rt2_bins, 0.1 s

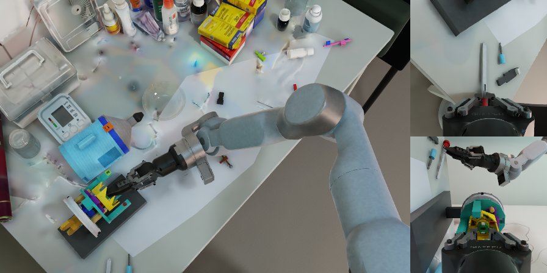R 493 34 120, 12 99 -1, 2 0 100, 22. L 305 194 16, -13 -56 -82, -47 -69 55, 9. Camera 126 24 1280, 28 -21 -94, -59 -81 0

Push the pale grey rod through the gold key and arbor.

0 128 128 128 128 128 128 221 128 128 128 129 128 128 255
